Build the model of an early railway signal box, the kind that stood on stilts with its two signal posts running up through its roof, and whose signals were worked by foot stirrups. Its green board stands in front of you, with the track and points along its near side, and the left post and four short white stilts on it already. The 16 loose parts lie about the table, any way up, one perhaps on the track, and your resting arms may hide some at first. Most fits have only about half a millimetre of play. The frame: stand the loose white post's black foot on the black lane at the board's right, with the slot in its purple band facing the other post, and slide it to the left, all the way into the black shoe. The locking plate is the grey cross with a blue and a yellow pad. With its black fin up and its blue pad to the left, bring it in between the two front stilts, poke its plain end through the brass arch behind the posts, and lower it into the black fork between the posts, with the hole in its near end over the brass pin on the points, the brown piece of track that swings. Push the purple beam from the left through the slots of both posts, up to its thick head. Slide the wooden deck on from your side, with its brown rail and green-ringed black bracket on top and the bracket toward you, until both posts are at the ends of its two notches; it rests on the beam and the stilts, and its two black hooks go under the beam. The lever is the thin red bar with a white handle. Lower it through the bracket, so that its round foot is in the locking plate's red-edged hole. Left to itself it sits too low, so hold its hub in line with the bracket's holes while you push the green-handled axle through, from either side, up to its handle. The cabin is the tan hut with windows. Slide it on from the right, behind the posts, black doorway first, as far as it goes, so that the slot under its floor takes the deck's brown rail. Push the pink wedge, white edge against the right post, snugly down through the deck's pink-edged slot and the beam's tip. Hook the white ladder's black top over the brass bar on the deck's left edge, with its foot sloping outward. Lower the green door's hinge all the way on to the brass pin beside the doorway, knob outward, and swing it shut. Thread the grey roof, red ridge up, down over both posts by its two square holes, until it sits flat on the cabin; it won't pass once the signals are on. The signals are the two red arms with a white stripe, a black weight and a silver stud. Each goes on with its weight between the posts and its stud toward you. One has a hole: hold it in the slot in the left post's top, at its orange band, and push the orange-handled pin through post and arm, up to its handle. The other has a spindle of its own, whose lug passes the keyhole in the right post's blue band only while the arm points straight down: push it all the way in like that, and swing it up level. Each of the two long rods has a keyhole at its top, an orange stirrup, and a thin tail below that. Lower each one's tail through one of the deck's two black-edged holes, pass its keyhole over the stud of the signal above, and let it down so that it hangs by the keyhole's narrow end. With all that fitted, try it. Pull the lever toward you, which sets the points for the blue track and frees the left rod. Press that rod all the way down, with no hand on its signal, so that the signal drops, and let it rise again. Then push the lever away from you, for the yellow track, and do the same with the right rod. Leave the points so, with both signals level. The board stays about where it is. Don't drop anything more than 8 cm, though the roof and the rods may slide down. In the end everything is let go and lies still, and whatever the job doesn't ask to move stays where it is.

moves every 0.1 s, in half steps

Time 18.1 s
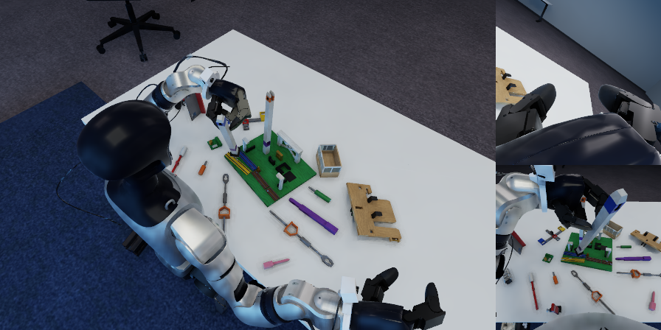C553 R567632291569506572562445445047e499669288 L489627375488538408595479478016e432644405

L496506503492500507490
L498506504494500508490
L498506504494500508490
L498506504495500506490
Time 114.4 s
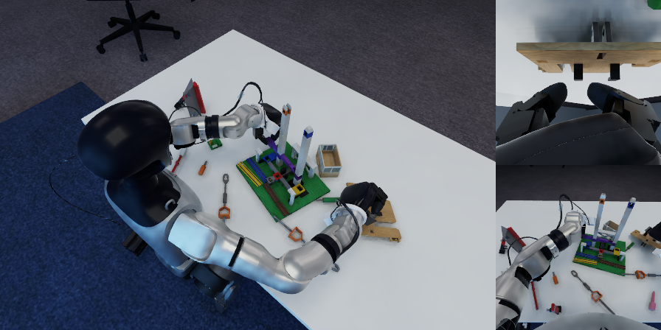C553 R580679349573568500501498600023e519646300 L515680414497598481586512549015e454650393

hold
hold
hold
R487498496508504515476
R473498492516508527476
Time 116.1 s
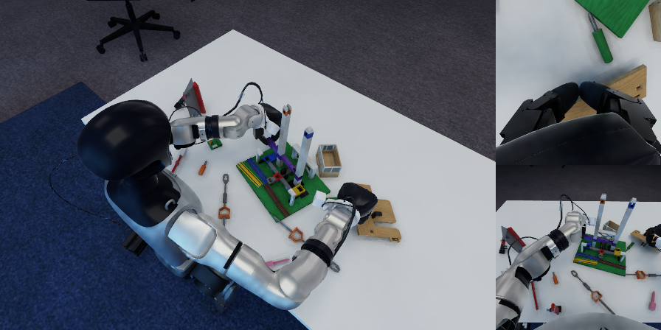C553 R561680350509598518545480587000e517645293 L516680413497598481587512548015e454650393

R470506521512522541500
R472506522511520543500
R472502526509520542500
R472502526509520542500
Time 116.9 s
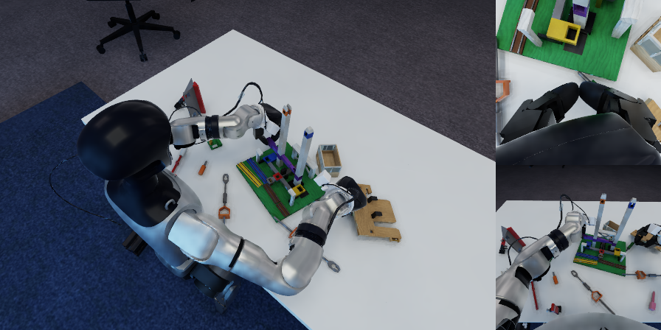C553 R551682360466589531571502571000e519650300 L516680413497598481587512548015e454650393

R470508521501518545500
R470508521501518545500
R469508518499518544500
R467506518499516544500
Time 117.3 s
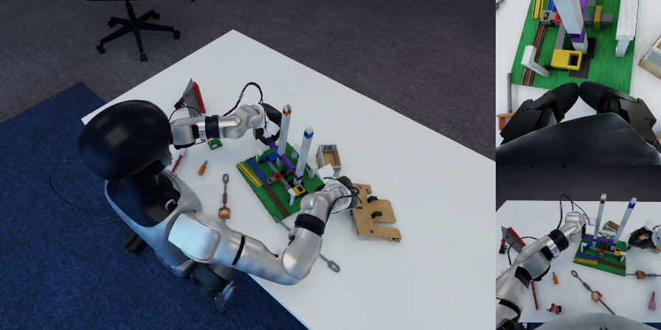C553 R545683364447577536575522563000e519651306 L516680413497598481587512548015e454650393

R468506516498516546500
R465506517498516546500
R468508516497512539500
R469510514498508528500
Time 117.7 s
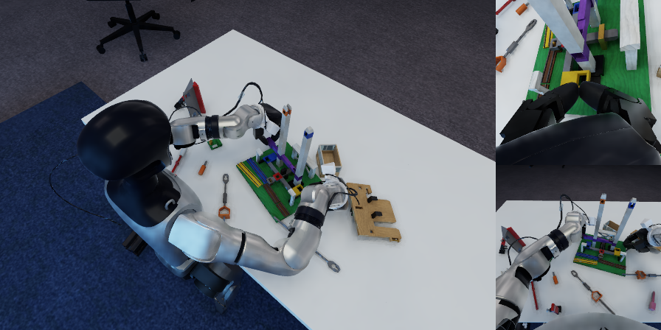C553 R539684367433562541572541556000e519652310 L516680413497598481587512548015e454650393

R474510512499506521500
R480506510499504515500
R485506508500502509500
R485506508499500506500
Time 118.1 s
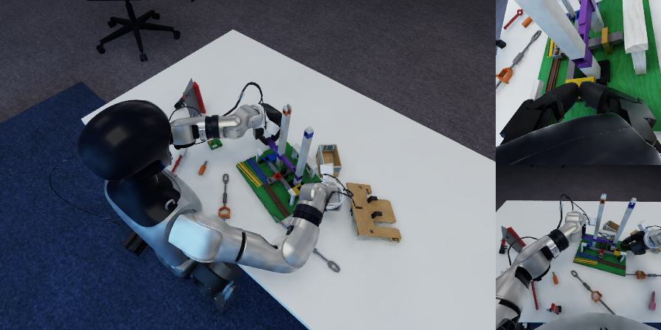C553 R536686369429556543570547553000e519653312 L516680413497598481587512548015e454650393

R484506510
R482508509500500504500
R485506508
R488504506
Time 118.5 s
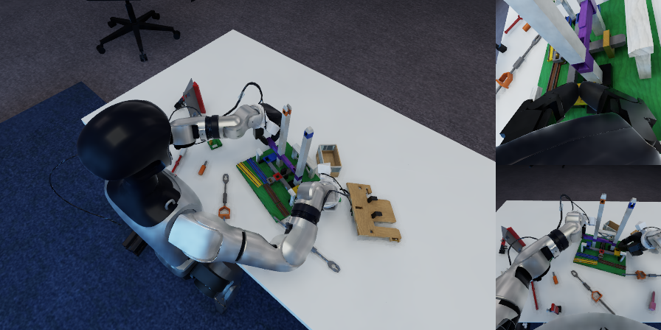C553 R534686370429555544570549553000e519654313 L516680413497598481587512548015e454650393

R492502503
R493502501
R493504501
R495502502
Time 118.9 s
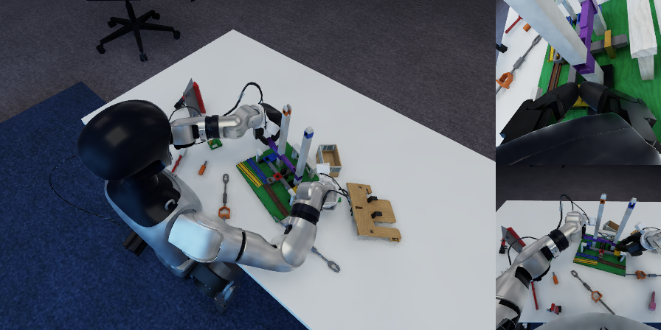C553 R534687370428554543569549553000e519654313 L516680413497598481587512548015e454650393

hold
hold
hold
hold
R498502504
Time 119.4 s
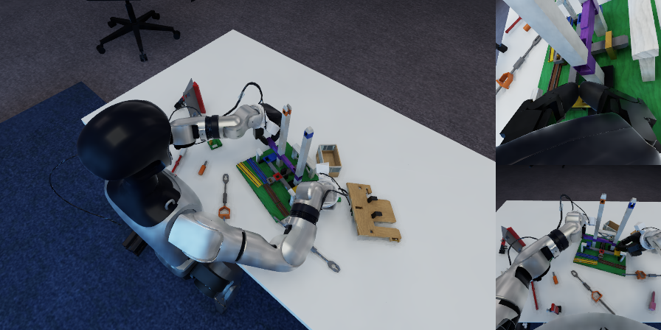C553 R533687370428554543569549554000e519655313 L516680413497598481587512548015e454650393

R497502507
R496502509
R498502510 L499500502503500504490
R499500506 L504500497
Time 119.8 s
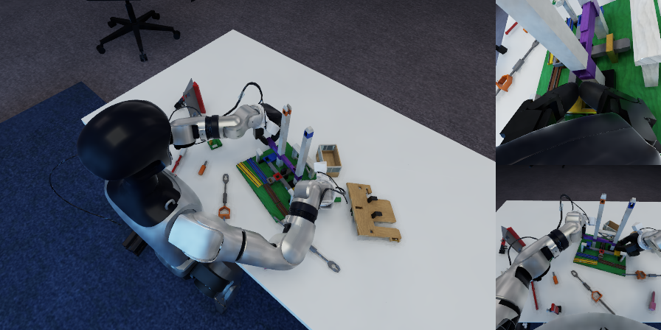C553 R532687372428554543569549554000e518655314 L516680413497598481587512548015e454650393

L505500494
L507500490
L506500487
R498496504 L508500484
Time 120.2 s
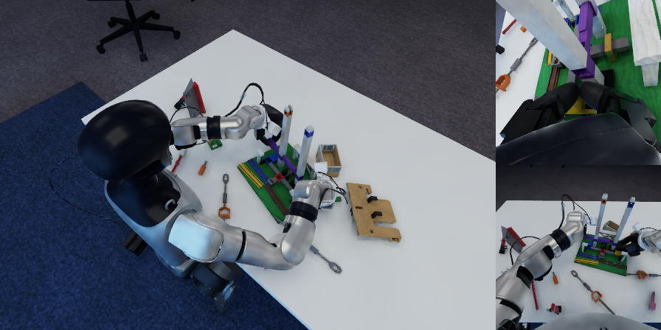C553 R533688371429555544570549552000e518655314 L516680412497598481586513550015e455649392

R497498505 L509500482
R496498505 L508500484
R496498505 L507500486
R495498506 L506500487502506501490
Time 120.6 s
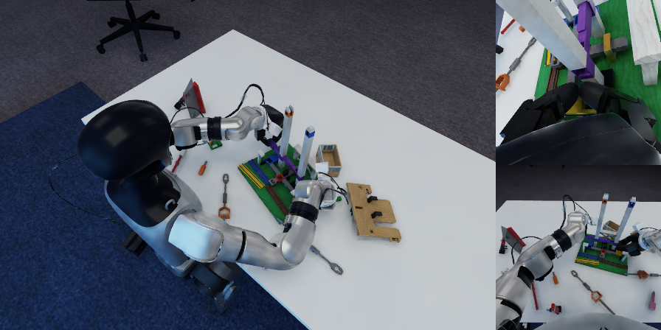C553 R533688371429556544570549551000e518655314 L517680412497598481585512551015e456650392

R495498506 L506500487502506501490
R495498506 L506500487502506501490
R496498505 L506500487502506501490
R496498505 L506500487502506501490
R495498506 L506500487502506501490
R496498505 L506500487502506501490
R496498505 L506500487502506501490
R496498505 L506500487502506501490
R496498505 L506500487502506501490
R496498505 L506500487502506501490
R496498505 L505500489494504495490
R496498505 L504500491483500490490
R496498505 L505500489474500485490
R496498505 L503500495472496484490
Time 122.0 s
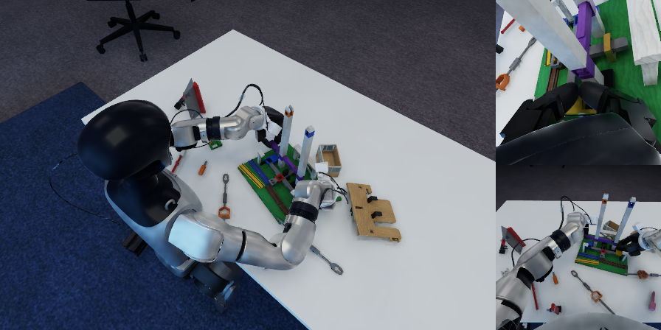C553 R533688371429556544570549552000e518655314 L518680410503596472587511548015e455651392

R496498505 L501502498472494484490
R496498505 L501502498472492484490
R496498505 L498502499481494489490
R496498505 L496502505491496496490
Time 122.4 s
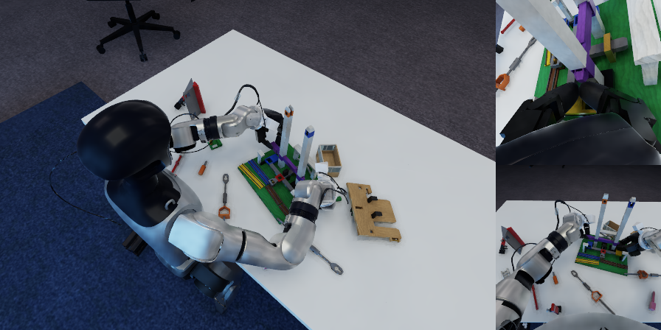C553 R533688371429556544570549552000e518655314 L519680408511591460587510548015e454653392

R496498505 L495502506
R496498505 L495504506
R496498505 L494504508
R496498505 L493504510
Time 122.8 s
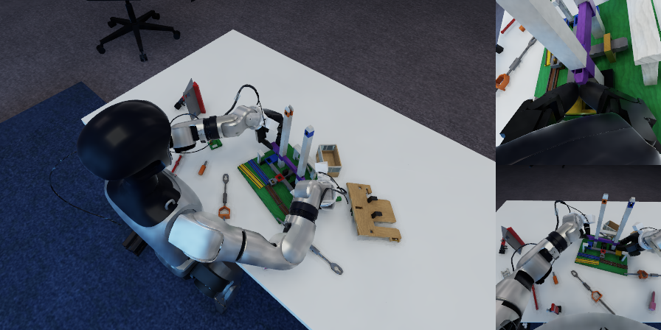C553 R533688371429556544570549552000e518655314 L519680408512590459587510548015e454653392

R496498503 L494504508
R496498503 L495502506
R496498503 L495502506
R496498503 L497502507
L497502505
L498502504
L498502504
L498502504
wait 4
L501502498495498497490
L503502495489498495490
L507502490486498491490
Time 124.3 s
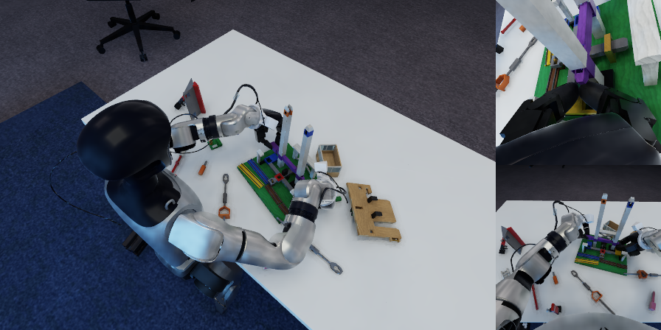C553 R533687372429556543570548552000e518655314 L519680409513589456587511549015e453653392

L509502486488500492490
L510502485488500492490
L511502481490502493490
L510502483494502495490
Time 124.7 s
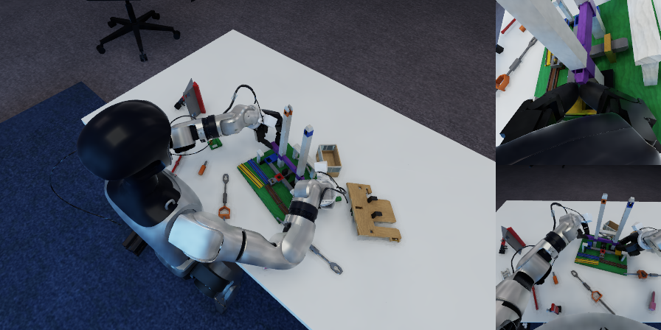C553 R533687372429556543570548552000e518655314 L519680409517586451585512551015e453653392

L508502484495504496490
L509502482497504496490
L509502482499504497490
L509502482499504497490
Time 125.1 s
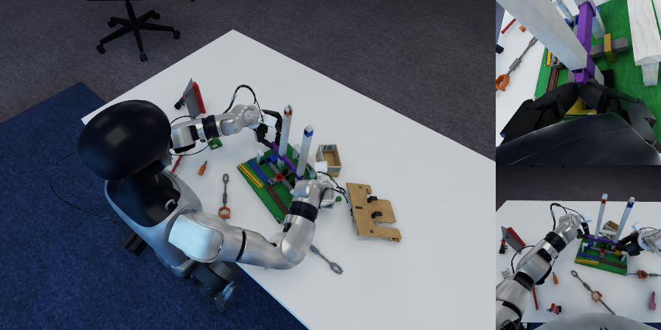C553 R533687372429556543570548552000e518655314 L519680409518585451585512551015e453654392

L509502482499506497490
L508502484499506497490
L509502482499506497490
L509502482499506497490
L508502484499506497490
L509502482499506497490
L509502482499506497490
L508502484499506497490
R496500505 L503500493499502497490
R494500508 L498500499500500500490
R494500508 L498500499
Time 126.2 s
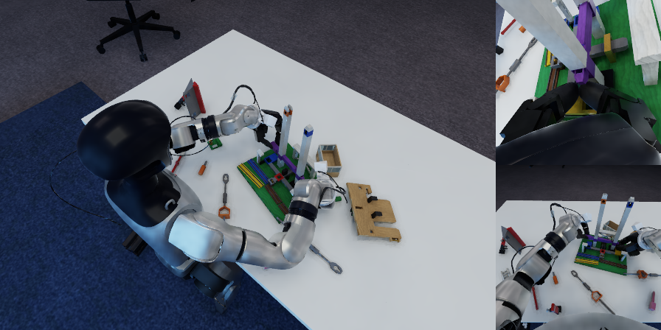C553 R533687372429555544570549552000e518655315 L518680409518585451585512552015e453654392

R492500512 L496500498
R492500512 L498502495
R491500514500496500500 L499500493498500499490
R491500514 L500500491
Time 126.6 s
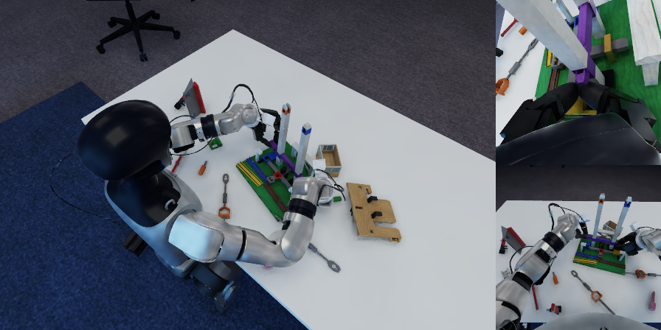C553 R532687374429555543570549552000e518655316 L517680411519585451584512553015e452654393

R489500515 L498500495
R488502516 L498502495
R490502513 L500502491
R493502510 L503500488
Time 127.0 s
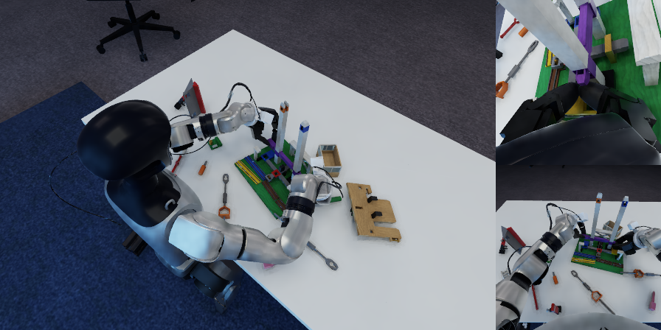C553 R531687375429555543570549552000e518655317 L516680412520585452583512555015e451654393

R495502506 L505500485
R496502505 L505502485
R496502505 L506502483
R496502505 L506500483
R496502505 L505500485
R496502505 L504500487
R496502505 L502500490
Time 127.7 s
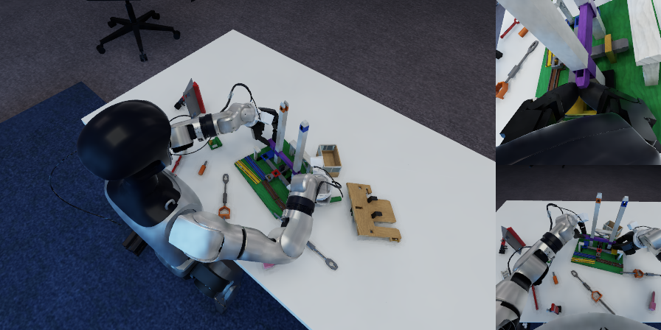C553 R531687375429555543570549552000e518655317 L517680412520585452583511554015e451654393

R496502505 L502500492
R496502505 L501500494
R496502505 L500500496
R498502504
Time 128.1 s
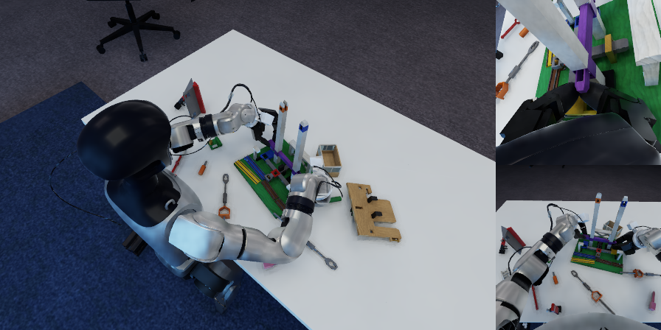C553 R530687376428555543569549553000e518655318 L517680411519585451584511553015e451654393

R498502504
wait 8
R497502507 L497500505500498500490
R492502512500496500500 L494500508
R487502518 L490500513500496500490
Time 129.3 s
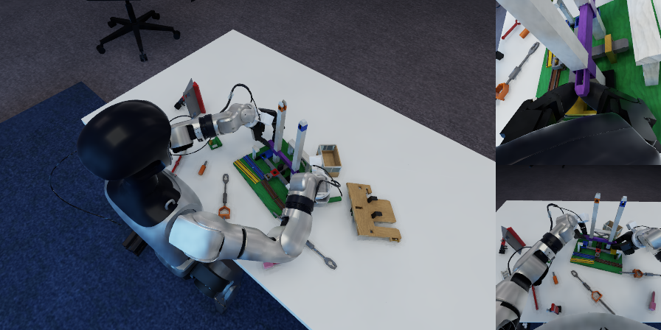C553 R530687377428555543569549553000e518655318 L516680411519585451584512553015e451654394

R486502520 L486500515
R484502524 L484500519
R484502524501496498500 L484500519500496500490
R483502525501494498500 L484500519
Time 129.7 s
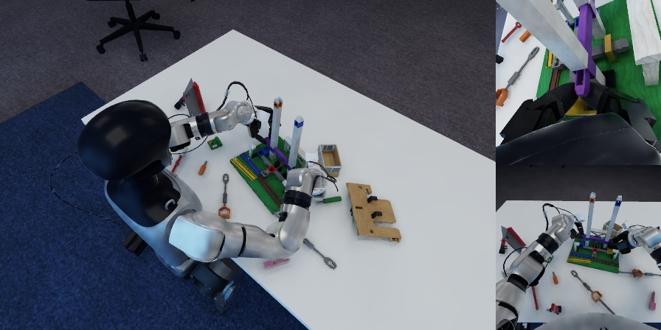C553 R527687380427555542568550554000e517656321 L513680414519585451583512554015e449655395

R484504524501494498500 L484500519501494498490
R484504524 L485500517
R485504522 L488500516
R488504516 L491500514
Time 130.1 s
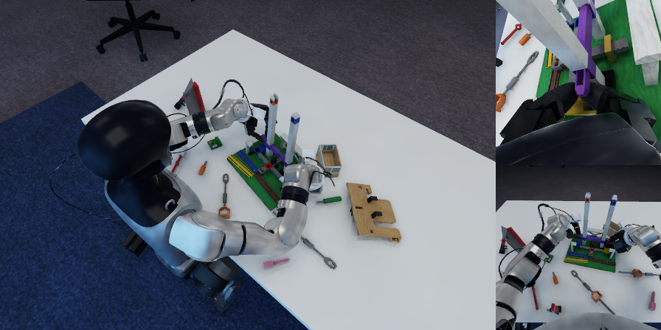C553 R526687383427554541567549555000e517656324 L511680416521585452582511556015e447655396

R488504516499496497500 L492500512
R488504516 L491500514500498500490
R487504518 L490500513
R488504516501496498500 L490500511498496499490
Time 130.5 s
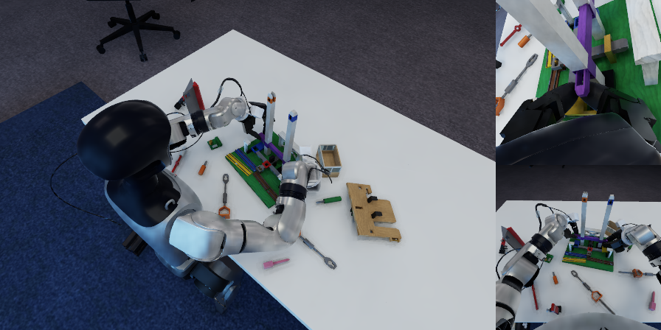C553 R524687385427555540567549555000e516655326 L509680418520586453582512556015e446655397

R490504511 L495500506
R494504508 L498500504
R495504506
R495504506
R495504506
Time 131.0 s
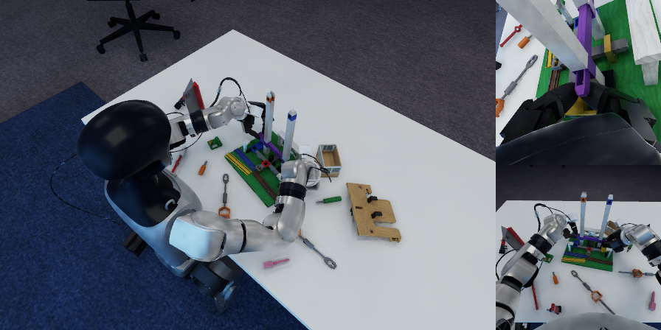C553 R524687385426555540567549556000e516655326 L509680419521586453581512557015e445655397

R495504506
R495504506
R496504505
R496504505
R495504506
R495504506
R496504505
R496504505
R495504506 L499500502502500501516
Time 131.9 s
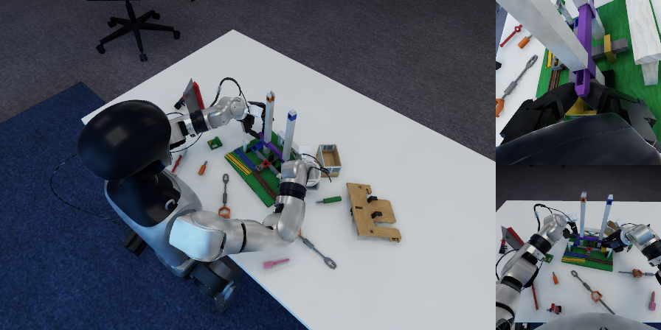C553 R524687385426555540567549556000e516656326 L509680419521585452581512557015e445655397

R495504506 L499500502502500501516
R496504505 L499500502502500501512
R496504503 L501496503503500499508
R503504499 L501492507504500497507
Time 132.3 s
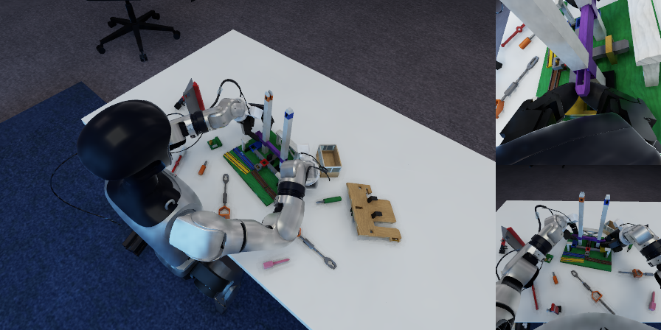C553 R523687386426554539566549557000e516656327 L509682418520585450582514556020e445656397

R503504499 L501494507504500497506
R503504499 L502494505504500497505
R503504499 L499494506503498499505
R503504499 L500496504501498498505
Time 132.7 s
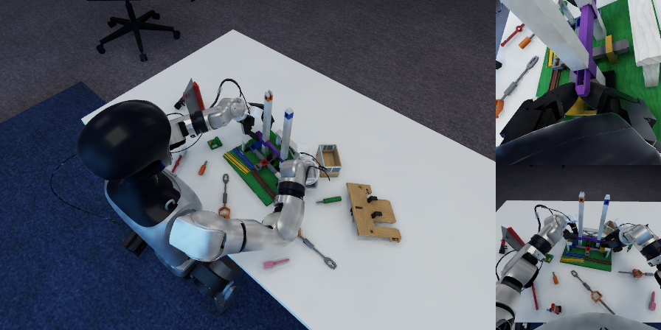C553 R523687386426554539566549558000e516656327 L509681418520585451582513556020e445656397

R504504497 L501496503501500498505
R504504497 L502496501501500498505
R504504497 L500498500500500500505
R504504497 L500498500500500500505
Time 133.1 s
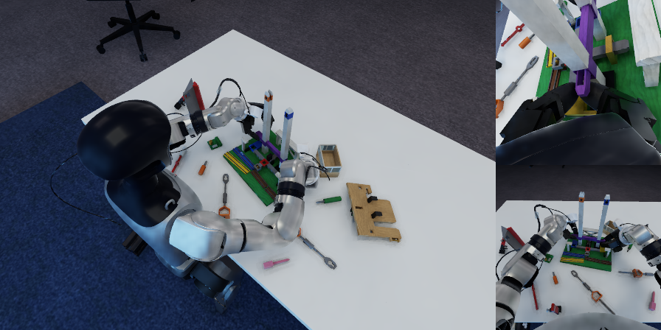C553 R523687386426554539566549558000e516656327 L509681418521585451582512556021e445656397

R503504499 L500498500500500500505
R503504499 L500498500500500500505
R501504498
R501502498
hold
R501502498
R501502498
R501504498
R500506500
R500506500
R500508500
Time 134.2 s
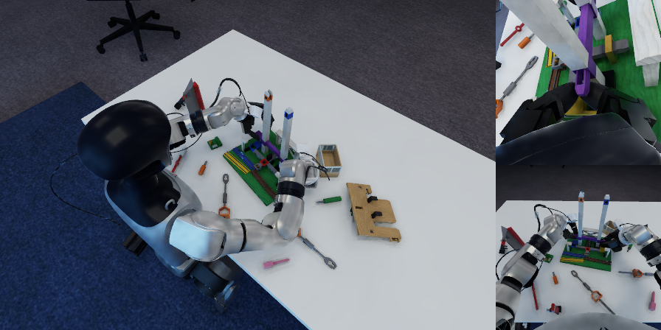C553 R523687387426554539566548558000e516656327 L509681418521585451582512556021e445656397

R498506499
R498506499
R499504497
R499504497
R499504497
R499504497
R499504497
R499504497
R499504497
R499504497
R499504497
R499504497
R499504497
R509502486
R518498475
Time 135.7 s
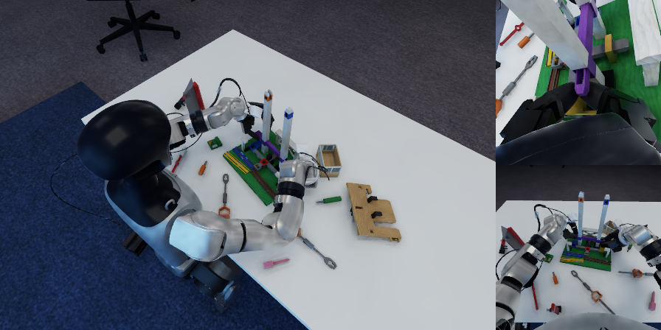C553 R523687386425554538565548559000e516655326 L509681418521585451582512556021e445655397

R539490459497498496500
R563482448495498491500
R549486461495500491500
R549488468494494480500
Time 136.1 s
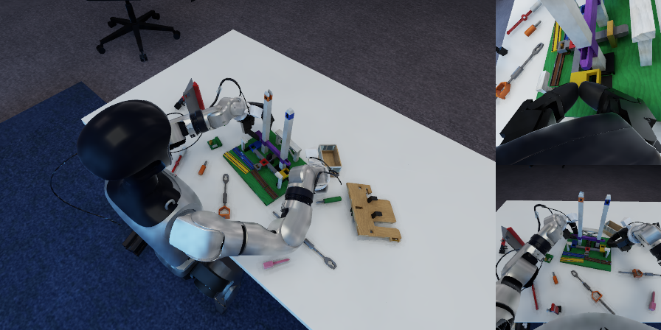C553 R528685380425557534564547561000e519653322 L509681418521585451582512556021e445655397

R558486466493488468500
R566486463492484456500
R558490466492484456500
R553492468492482456500
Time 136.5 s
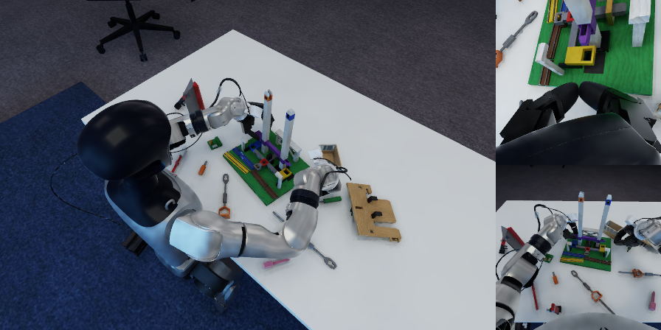C553 R536684375436573523565536567000e520649318 L509681418521585451582512556021e445655397

R552490469493482455500
R554488470493482455500
R554488470493482455500
R555488469493482455500
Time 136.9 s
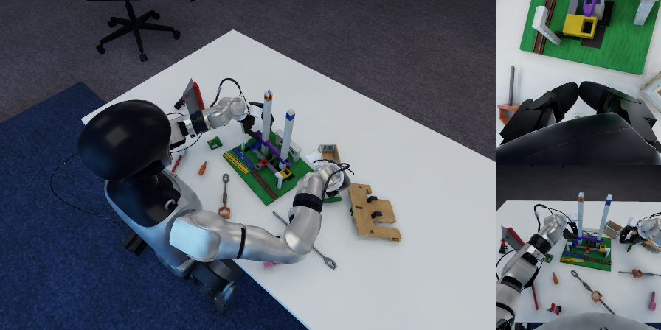C553 R543684371453587511562524575000e521647315 L509681418521585451582512556021e445655397

R555486469494482453500
R555488469494484453500
R555490469493484455500
R554490466493484455500
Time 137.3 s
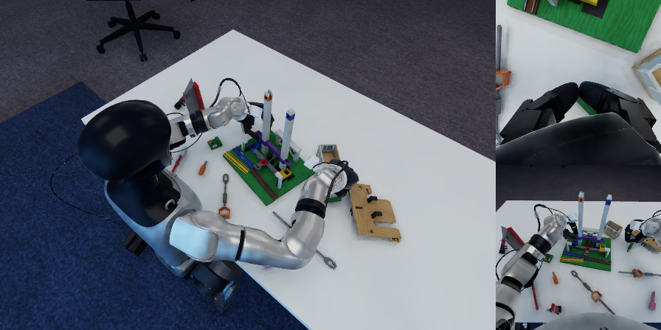C553 R550683367476597503554512583000e522645311 L509681418521585451582512556021e445655397

R555488464493484455500
R555488464493484455500
R554488466493484455500
R554488466493484455500
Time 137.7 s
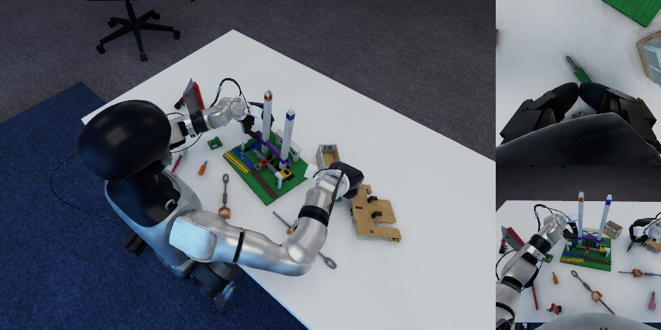C553 R557683363500600497544503590000e521644307 L509681418521585451582512556021e445655397

R557488465493484455500
R557486463493484455500
R558486461493484455500
R558486457494486453500
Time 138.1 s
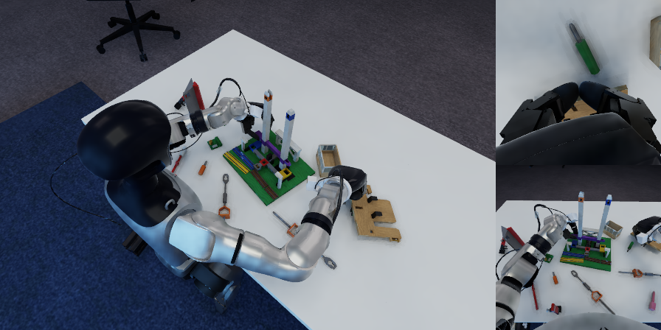C553 R563682360526597495529497596000e521643304 L509681418521585451582512556021e445655397

R557486459494484453500
R557484459493484455500
R557484459491486454500
R546486464493494468500
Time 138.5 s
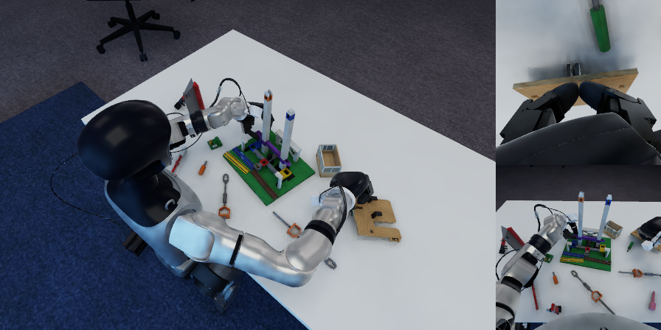C553 R570681356548588497515496599000e521642302 L509681418521585451582512556021e445655397

R543486465495496469500
R543484465497494470500
R544482463497494470500
R536482466497500479500
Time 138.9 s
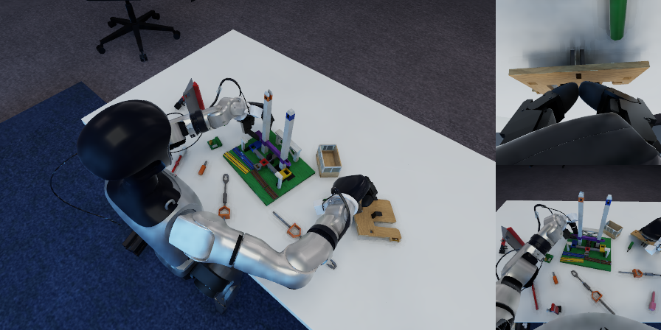C553 R573681355560580500506496600000e521642301 L509681418521585451582512556021e445655397

R533484467498502481500
R533486467499502479500
R536486466498500477500
R538484467498500477500
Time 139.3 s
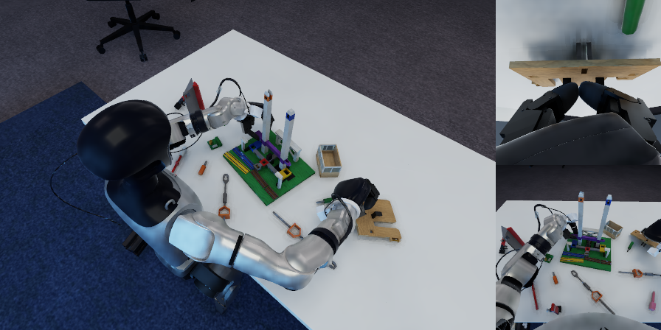C553 R576681353567575502501497600000e520643301 L509681418521585451582512556021e445655397

R537484469498500477500
R532484471497502483500
R525484474499506488500
R520486476499508493500
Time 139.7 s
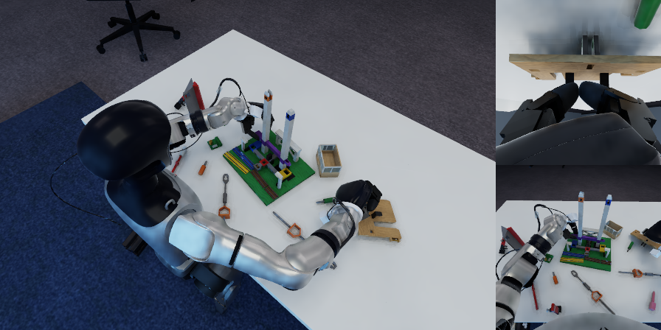C553 R577681352571571503498498600000e520643301 L509681418521585451582512556021e445655397

R519484478501508494500
R519484478501508494500
R520484476501508494500
R517488484501506494500
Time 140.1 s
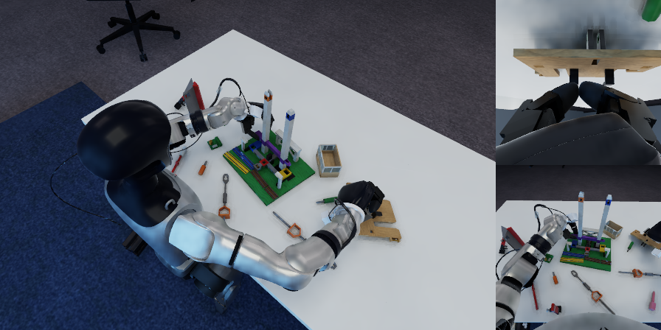C553 R579680350572570501500499600000e520643301 L509681418521585451582512556021e445655397

R510490489
R506494492
hold
hold
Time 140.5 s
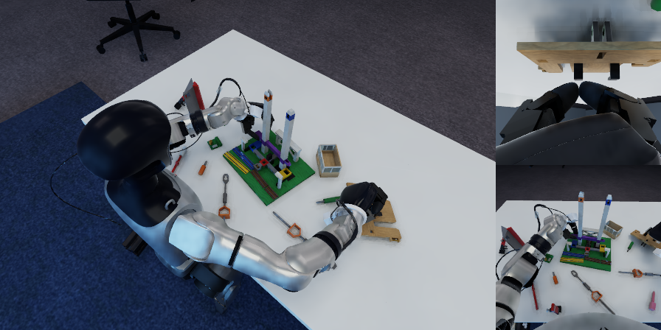C553 R580679349573568501501498600000e520643301 L509681418521585451582512556021e445655397

hold
R506508501500500500528
R512518499500498500528
R519524498500500500523
R518520500498498499515
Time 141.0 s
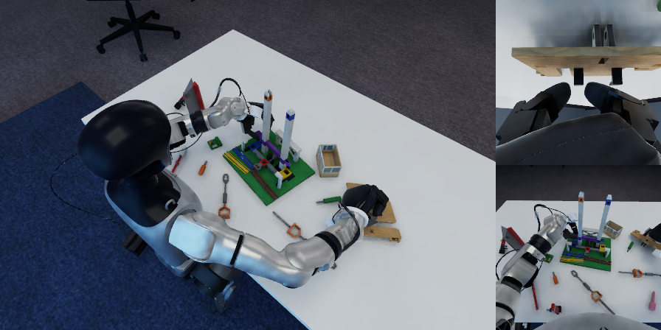C553 R582682349573568501500497600017e520645303 L509681418521585451582512556021e445655397

R513512500498500499511
R512510499498500499508
R511510501500500500506
R510512502497498501505
